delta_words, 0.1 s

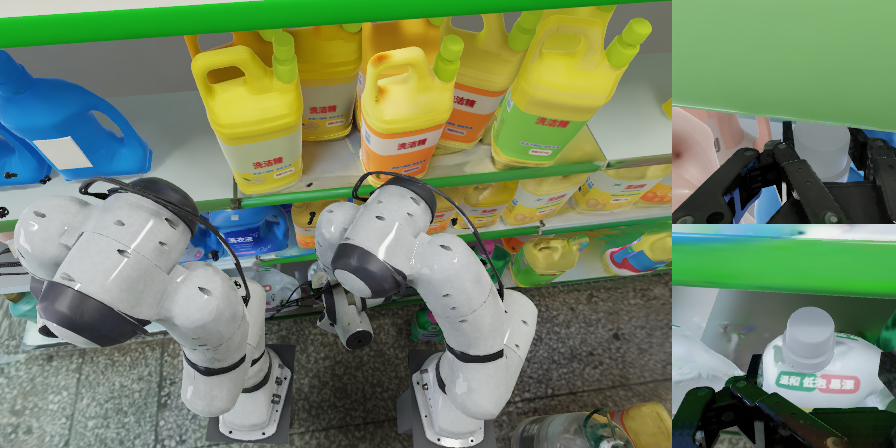R -7 1208 502, -21 62 76, 97 2 25, 88. L -629 896 521, -30 29 91, 95 -2 32, 43. Camera 1138, 1 87 49, 100 -1 0

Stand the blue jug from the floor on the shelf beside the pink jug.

R right 0 close 1 L left 1 down 3 away 6 tipaway 0 close 32
